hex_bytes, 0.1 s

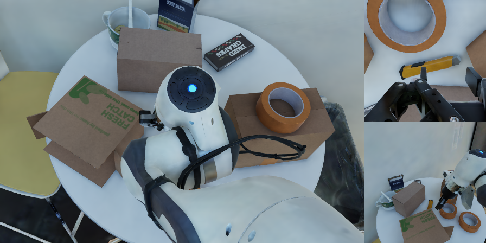R 56 720 423, -1 93 37, -100 1 -6, 55. Camera 824, 10 85 51, 99 -12 0

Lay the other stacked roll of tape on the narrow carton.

8457F88198008008005B9
